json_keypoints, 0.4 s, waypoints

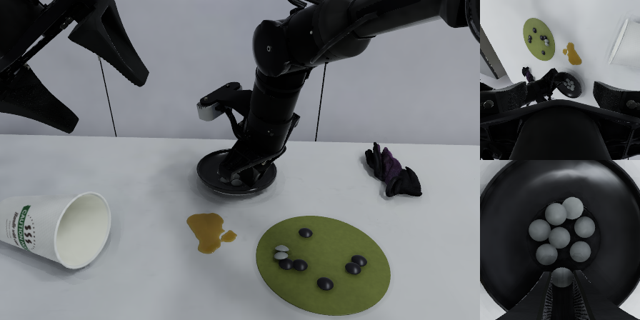R 487 -33 24, 28 16 -95, 77 -62 12, 15. L 351 124 203, 20 -59 -78, 21 81 -55, 100. Camera 10 -10 337, 86 -1 -52, 0 -100 1
{"right": {"points": [452.6, -52.5, 137.3, 473.3, -22.3, 21.7, 499.9, -43.9, 26.0]}, "left": {"points": [326.8, 195.1, 296.9, 363.4, 172.5, 169.9, 338.1, 76.0, 236.2]}}

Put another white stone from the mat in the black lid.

{"right": {"points": [456.6, -53.1, 145.2, 486.9, -26.0, 31.9, 502.1, -38.7, 34.7]}, "left": {"points": [326.7, 195.1, 296.9, 363.5, 172.5, 169.9, 338.1, 76.0, 236.3]}}
